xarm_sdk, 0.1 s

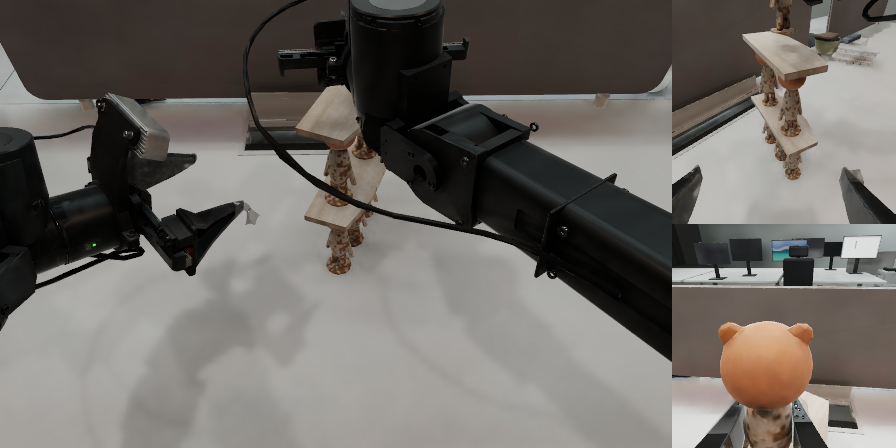R 570 -17 345, 99 11 -9, 11 -99 -1, 30. L 441 138 241, 64 -72 -25, -75 -66 -1, 86. Camera 71 8 603, 66 0 -75, 0 -100 0
right.set_servo_cartesian([569.9, -16.9, 345.3, -175.5, -85.0, 1.9])
right.set_gripper_position(291)
left.set_servo_cartesian([440.6, 137.9, 240.6, -177.8, -75.6, -50.7])
left.set_gripper_position(836)

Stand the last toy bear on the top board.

right.set_servo_cartesian([570.8, -16.1, 341.7, -173.2, -85.1, -0.4])
right.set_gripper_position(0)
left.set_servo_cartesian([440.6, 137.9, 240.7, -177.9, -75.5, -50.6])
left.set_gripper_position(846)
